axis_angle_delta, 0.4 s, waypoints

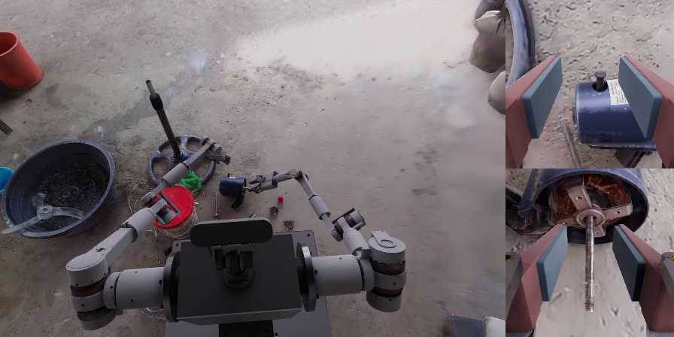R 599 -44 94, 20 66 -72, 97 -23 6, 35. L 710 99 184, 24 -15 -96, -25 -96 9, 42. Camera -132 -42 1502, 51 -1 -86, -6 -100 -2

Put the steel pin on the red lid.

right position: -0.3 -1.1 1.6; rotation: -0.40 0.15 0.90 0.3; gripper: 3.6
left position: 4.6 2.7 6.8; rotation: -0.75 0.15 0.64 0.2; gripper: 4.4
